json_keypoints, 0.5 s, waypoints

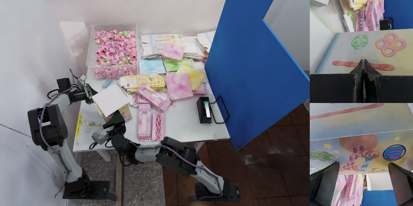R 325 188 133, 87 48 -4, 11 -11 99, 87. L 458 286 124, 50 -80 -33, -12 -44 89, 0. Camera -82 -12 925, 53 1 -85, 2 -100 0
{"right": {"points": [220.2, 129.9, 137.8, 319.4, 193.9, 80.1, 331.0, 181.9, 185.4]}, "left": {"points": [397.3, 382.4, 163.0, 456.3, 281.9, 132.8, 458.8, 290.7, 115.0]}}

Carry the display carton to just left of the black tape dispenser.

{"right": {"points": [222.9, 118.7, 197.9, 322.9, 187.2, 147.2, 332.0, 168.0, 252.1]}, "left": {"points": [388.5, 361.6, 206.1, 437.1, 253.4, 185.6, 439.3, 259.8, 166.7]}}
